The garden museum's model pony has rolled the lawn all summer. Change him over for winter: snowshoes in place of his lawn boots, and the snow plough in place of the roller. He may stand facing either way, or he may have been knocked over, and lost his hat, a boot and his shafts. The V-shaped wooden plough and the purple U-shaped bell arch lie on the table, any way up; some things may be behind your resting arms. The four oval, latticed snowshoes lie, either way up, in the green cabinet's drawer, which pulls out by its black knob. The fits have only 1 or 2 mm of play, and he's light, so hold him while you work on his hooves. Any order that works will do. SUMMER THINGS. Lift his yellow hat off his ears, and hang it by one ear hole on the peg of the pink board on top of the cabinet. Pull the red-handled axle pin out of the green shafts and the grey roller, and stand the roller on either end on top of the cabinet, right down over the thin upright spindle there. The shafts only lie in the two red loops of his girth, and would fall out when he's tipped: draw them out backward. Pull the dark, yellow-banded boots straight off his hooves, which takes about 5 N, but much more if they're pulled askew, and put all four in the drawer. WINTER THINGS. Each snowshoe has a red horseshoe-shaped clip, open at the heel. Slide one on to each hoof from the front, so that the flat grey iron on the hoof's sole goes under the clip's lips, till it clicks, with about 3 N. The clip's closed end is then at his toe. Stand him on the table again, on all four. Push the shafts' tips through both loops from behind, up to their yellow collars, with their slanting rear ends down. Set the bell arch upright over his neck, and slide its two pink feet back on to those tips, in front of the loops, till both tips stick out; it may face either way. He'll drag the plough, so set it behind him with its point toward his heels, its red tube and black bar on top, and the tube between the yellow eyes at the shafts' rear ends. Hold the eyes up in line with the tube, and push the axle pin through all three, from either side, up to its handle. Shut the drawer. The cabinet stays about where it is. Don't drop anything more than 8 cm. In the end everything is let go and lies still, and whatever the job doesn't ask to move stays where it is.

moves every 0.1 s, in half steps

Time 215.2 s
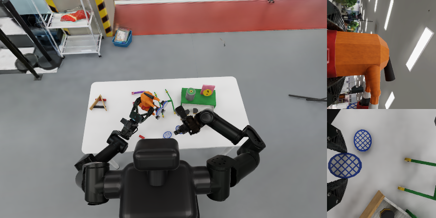C562 R527798372479594528584502555050e605726315 L481752407556460573579500439072e406754296

R474482498525494524490
R470482496526492526490
R472482496526492526490
R472482492524492526490
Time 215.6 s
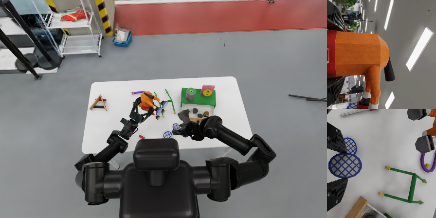C562 R521794374461581545580505560050e613724303 L481752407556460573579500439072e406754296

R472484492524494526490
R472486492525494524490
R473488490525492524490
R473490490524492526490
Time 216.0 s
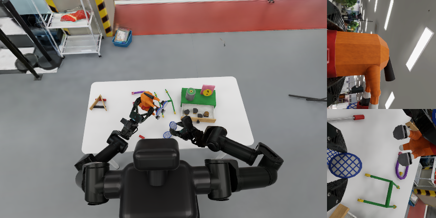C562 R515788375445561558575506565050e618722294 L481752407556460573579500439072e406754296

R475492490522494525490
R476496493521494523490
R476494494523494523490
R474494496524494526490
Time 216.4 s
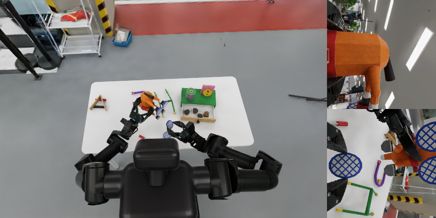C562 R509784375433538564571506571050e618725288 L481752407556460573579500439072e406754296

R474494496524494526490
R476494498525494524490
R476492500525494524490
R476492502524494526490e451568477
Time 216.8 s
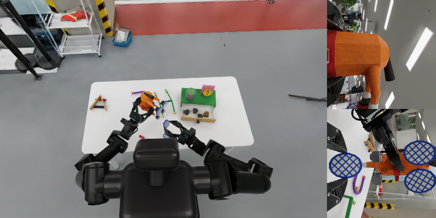C562 R503780375424511564565504576050e611735284 L481752407556460573579500439072e406754296

R476492504524494526490e441572480
R480490507524496526490
R481490509523496521490
R481492509521498519490
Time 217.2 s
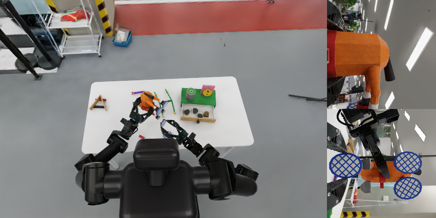C562 R499776376422487561561501579050e599747282 L481752407556460573579500439072e406754296

R488494507515498515490
R490500505509498509490
R498500504
hold
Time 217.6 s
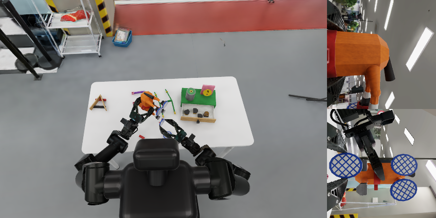C562 R497776376422479559560500580050e593752284 L481752407556460573579500439072e406754296

hold
hold
R494502506
R487504511500500502490
R479502515
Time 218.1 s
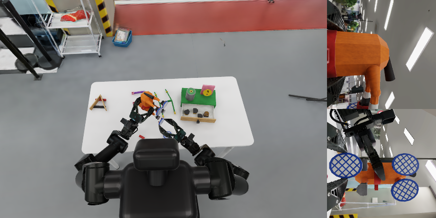C562 R495776378422478559560500580050e591753284 L481752407556460573579500439072e406754296

R479500515502502502490
R485498511
R492500507
R498496504
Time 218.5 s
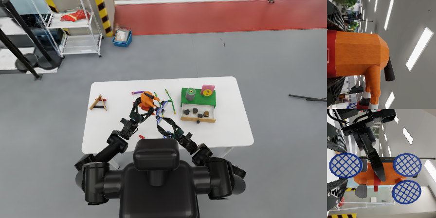C562 R493776379423477559561500579050e589755286 L481752407556460573579500439072e406754296

R498492502
R500484500
R500482500498500500490
R500480500498500498490
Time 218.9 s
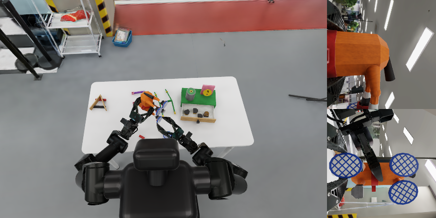C562 R493773379423478559561500579050e591753286 L481752408556460573579500439072e406754296

R500478500
R500476500498500498490
R500480500
R502480500
